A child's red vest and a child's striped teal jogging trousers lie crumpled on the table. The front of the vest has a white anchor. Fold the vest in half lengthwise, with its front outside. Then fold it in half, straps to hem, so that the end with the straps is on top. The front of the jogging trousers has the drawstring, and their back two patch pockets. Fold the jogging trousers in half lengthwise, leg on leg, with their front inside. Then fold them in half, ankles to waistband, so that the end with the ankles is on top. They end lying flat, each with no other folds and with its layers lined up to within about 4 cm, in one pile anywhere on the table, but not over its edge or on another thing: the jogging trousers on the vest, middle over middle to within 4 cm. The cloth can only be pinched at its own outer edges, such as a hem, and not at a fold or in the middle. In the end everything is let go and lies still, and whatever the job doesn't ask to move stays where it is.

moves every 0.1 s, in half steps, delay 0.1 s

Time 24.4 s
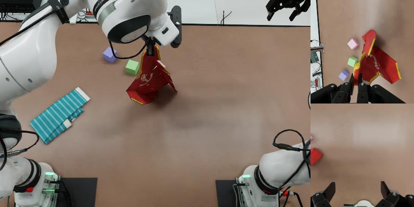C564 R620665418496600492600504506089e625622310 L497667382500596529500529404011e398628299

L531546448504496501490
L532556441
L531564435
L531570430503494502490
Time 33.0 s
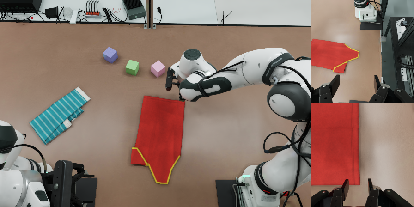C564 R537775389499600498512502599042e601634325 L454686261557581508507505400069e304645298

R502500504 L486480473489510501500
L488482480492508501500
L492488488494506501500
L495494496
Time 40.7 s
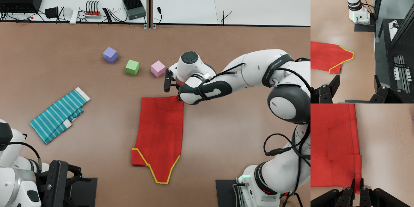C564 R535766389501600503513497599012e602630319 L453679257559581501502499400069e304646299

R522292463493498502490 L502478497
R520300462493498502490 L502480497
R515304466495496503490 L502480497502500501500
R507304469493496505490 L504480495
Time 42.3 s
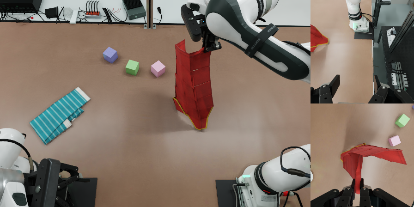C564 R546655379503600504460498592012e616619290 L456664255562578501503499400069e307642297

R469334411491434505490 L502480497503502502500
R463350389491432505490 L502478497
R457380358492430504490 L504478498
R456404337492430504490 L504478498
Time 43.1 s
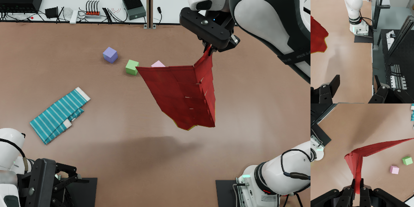C564 R535630345501600502418499557012e616619286 L458657254564577502504499400069e308640296

R484498293494436501490 L503478500
R487506292496438499490 L501478498
R488508294496442499490 L501478498
R489510296494444501490 L503478500
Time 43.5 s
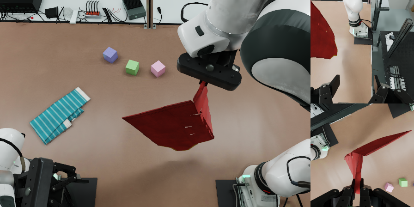C564 R530630318501600503406500533012e620618277 L459653253565576502503499400069e309639295

R490508305494448501490 L504478498
R490508310494450501490 L504478498502502504500
R491506326494456501490 L504480498
R490504336494462501490 L503482500
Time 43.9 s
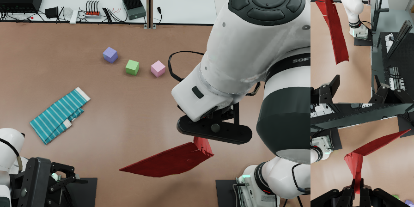C564 R527631292501600503401501512012e623619271 L459649252565576502504499400069e310638294

R492502353493470502490 L503484500502504501500
R493500361493478502490 L502486501
R493496377493484502490 L502488501
R496494387493488502490 L502490501
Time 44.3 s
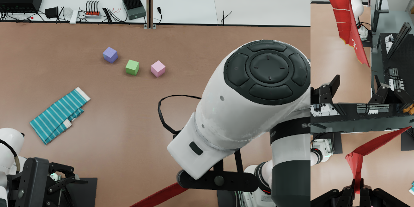C564 R524633275502600504400502502012e623619269 L460647252566576502504499400069e311637294

R496490402492490501490 L502492501
R498486413490490502490 L500494503
R498484429490490502490 L500496503
R499482440489492501490
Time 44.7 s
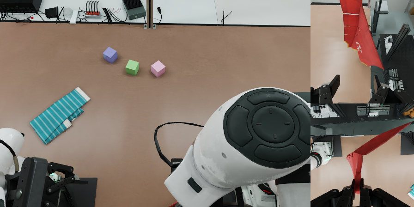C564 R523634266501600505400501502012e623620267 L460645252566575502503499400069e312637293

R500482452489492501490
R501482457489490501490 L498500503
R501484460489490501490 L498502503
R501484460489490501490 L498500503
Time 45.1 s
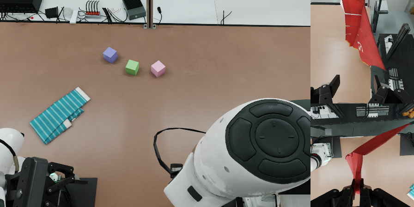C564 R523634265501600505400501502012e623620267 L460645252565576501503500400069e312636293

R503484461489490501490
R503484461489490501490
R502484468490492500490
R503488480494494498490
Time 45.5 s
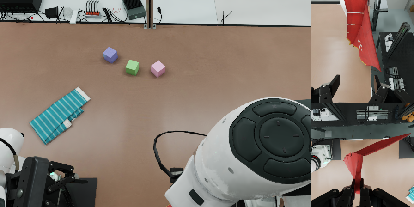C564 R523633261499600502400499500012e623620267 L460645252564576501502500400069e312636293

R505494491
R507500498
R504502501
R504502501
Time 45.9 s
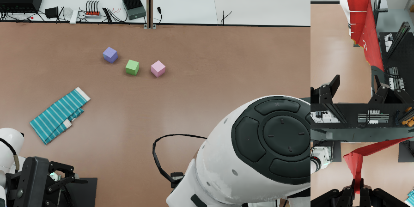C564 R523632260501600500400501498012e621619268 L460645252564576501502500400069e312636293

hold
hold
hold
hold
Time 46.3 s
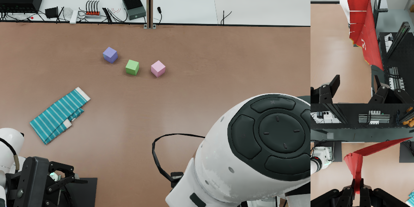C564 R523632260501600500400501498012e621619268 L460645252564576501502500400069e312636293

hold
hold
hold
hold
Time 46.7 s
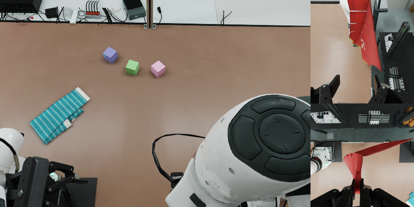C564 R523632260501600500400501498012e621619268 L460645252564576501502500400069e312636293

hold
hold
hold
hold
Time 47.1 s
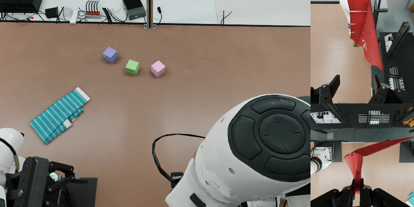C564 R523632260501600500400501498012e621619268 L460645252564576501502500400069e312636293

hold
hold
hold
hold
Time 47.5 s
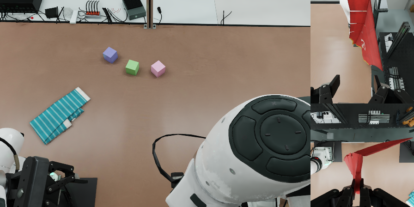C564 R523632260501600500400501498012e621619268 L460645252564576501502500400069e312636293

hold
hold
R500502503
R500502503
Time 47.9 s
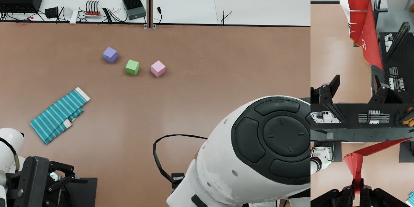C564 R524632259501600500400501498012e621619268 L460645252564576501502500400069e312636293

R500502503
R500502503
R500502503
R500502503
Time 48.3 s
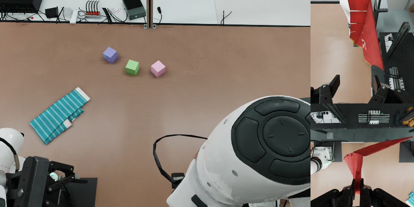C564 R524632259501600500400501498012e621619268 L460645252564576501502500400069e312636293

R500502503
R500502503
R500502503
R500502503
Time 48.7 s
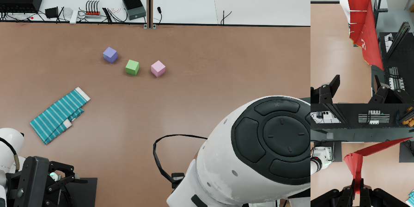C564 R524632259501600500400501498012e621619268 L460645252564576501502500400069e312636293

hold
hold
hold
hold
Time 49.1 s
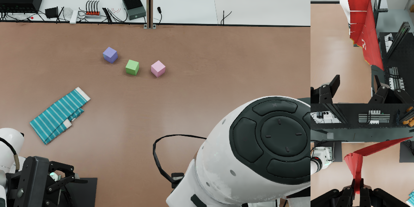C564 R524632260501600500400501498012e621619268 L460645252564577501502500400069e312636293

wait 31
L504504495500498500500
L507508491500496500500
L522522476500488503500
L533532462500482503500
L551544446501472506500
L567552441502462507500
L581556444502456510500
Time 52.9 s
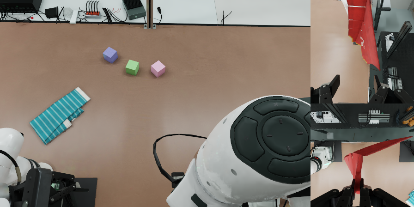C564 R524632260501600500400501498012e622620268 L463653244561579507514498401069e317632287

L587552446502456510500
L592550453501460508500
L592552458502466507500
L587552472502476504500
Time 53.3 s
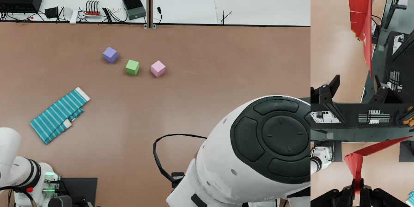C564 R524632260501600500400501498012e622620268 L472663236555582517531499405069e327626277

L583552482504484501500
L572546496503492500500
L563538504504494498500
L549526509504496498500
